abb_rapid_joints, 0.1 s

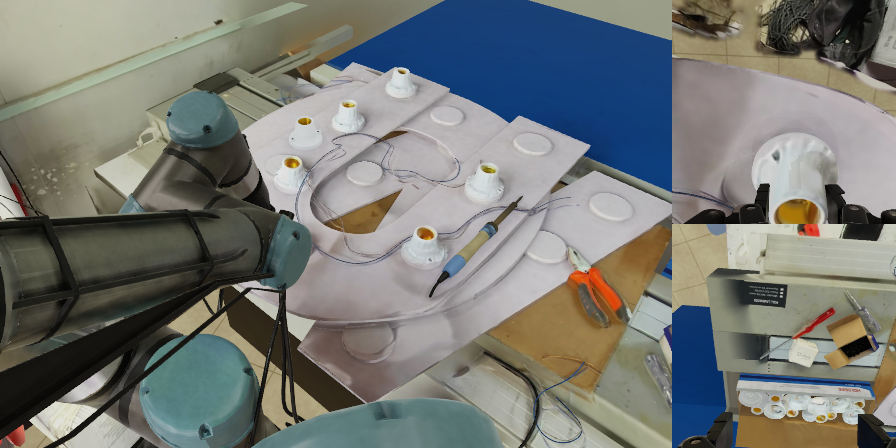R joints 46 -127 110 -96 -70 -41, 376 -332 476, 50 -1 -87, -2 100 -3, 88. L joints 102 -116 153 -147 -87 -7, 277 485 141, 32 12 -94, -33 95 1, 43. Camera -121 -10 768, 55 46 -70, 64 -77 0
T_ROB_R: MoveAbsJ [45.9,-127.4,109.7,-95.7,-70.3,-41.3], vmax, fine, tool0;
T_ROB_R: g_MoveTo 87.6;
T_ROB_L: MoveAbsJ [101.6,-115.5,152.7,-146.9,-87.4,-6.9], vmax, fine, tool0;
T_ROB_L: g_MoveTo 42.8;

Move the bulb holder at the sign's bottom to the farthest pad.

T_ROB_L: MoveAbsJ [101.7,-119.4,149.9,-140.2,-87.4,-6.9], vmax, fine, tool0;
T_ROB_L: g_MoveTo 25.0;
